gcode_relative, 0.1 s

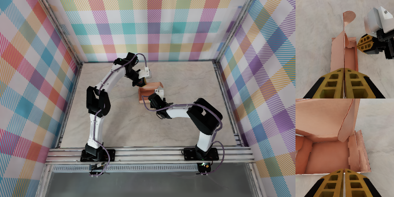R 357 -52 60, 77 11 -63, 5 -99 -11, 0. L 414 21 161, 0 -60 -80, -100 -5 3, 1. Camera -162 0 963, 50 0 -86, -1 -100 -1

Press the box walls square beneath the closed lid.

T1 G91 G1 X-0.2 Y-0.2 Z-2.8 A-0.1 B0.0 C0.2 S0.0
T2 G91 G1 X0.0 Y0.0 Z0.0 A0.0 B0.0 C0.0 S0.0
